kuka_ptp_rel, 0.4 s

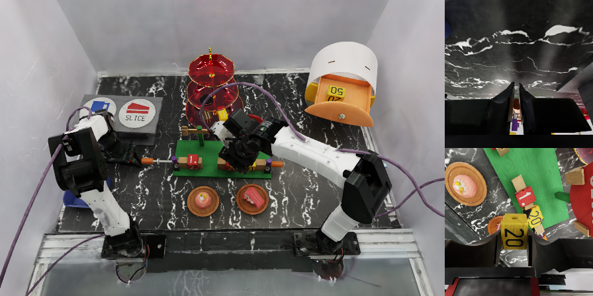R joints 50 92 76 -50 -2 -10, 229 -41 134, 24 34 -91, 86 -51 4, 42. L joints 16 107 67 -55 6 -71, 294 334 18, -5 -12 -99, 100 -6 -4, 5. Camera -189 3 940, 51 1 -86, -1 -100 -2

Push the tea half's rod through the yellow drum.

R: PTP_REL {A1 1.00, A2 17.10, A3 15.30, A4 -1.49, A5 -5.82, A6 -12.10}
R: GRIP(30.6)
L: GRIP(4.2)
